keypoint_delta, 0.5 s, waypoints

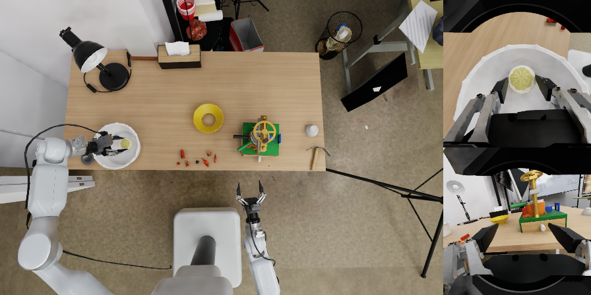R 132 1035 -29, -9 -8 99, 98 17 10, 101. L -476 1047 152, 54 82 21, 36 0 -93, 58. Camera 1127, 0 99 13, 100 0 0

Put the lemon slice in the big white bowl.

L500522502495500512505500488
